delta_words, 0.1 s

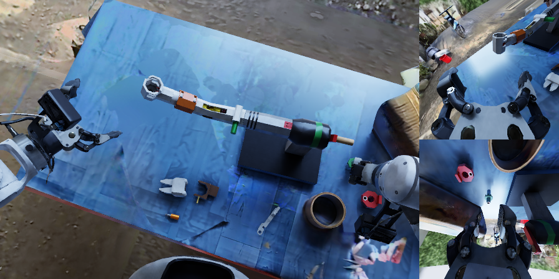R 344 733 155, 7 96 26, -96 0 28, 37. L -228 646 282, 67 27 69, 62 32 -72, 119. Camera 857, 0 95 31, 100 0 0

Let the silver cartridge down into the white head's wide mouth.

R right 14 down 17 away 25 tipnear 1 cw 11 close 1 L right 0 tipaway 0 open 1
